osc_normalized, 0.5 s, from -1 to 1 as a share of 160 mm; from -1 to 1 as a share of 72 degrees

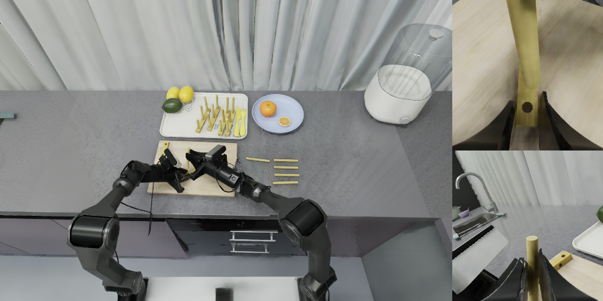R 381 105 142, 55 83 -2, 78 -53 -32, 8. L 364 133 34, 37 -60 -71, -85 -52 -1, 18. Camera -137 -38 942, 56 2 -83, 0 -100 -3

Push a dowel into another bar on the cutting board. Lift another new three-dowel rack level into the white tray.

[-0.033, 0.016, -0.188, 0.000, 0.000, 0.000, 1.00, 0.000, 0.000, 0.000, 0.000, 0.000, 0.000, 1.00]
